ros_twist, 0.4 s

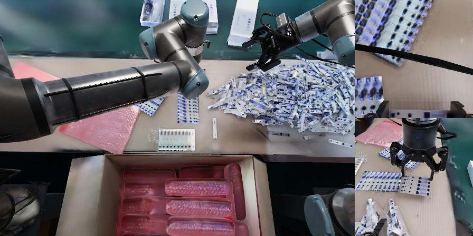R 509 -225 139, -5 71 -70, 100 7 0, 88. L 498 -33 34, -1 1 -100, 100 -10 -1, 79. Camera 73 3 745, 33 1 -94, 1 -100 -1

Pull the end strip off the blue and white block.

right_twist: {linear: {x: 0.000, y: 0.000, z: 0.000}, angular: {x: 0.00, y: 0.00, z: 0.00}}
right_gripper: {position: 0.088}
left_twist: {linear: {x: -0.001, y: -0.001, z: -0.001}, angular: {x: 0.00, y: 0.00, z: 0.00}}
left_gripper: {position: 0.070}
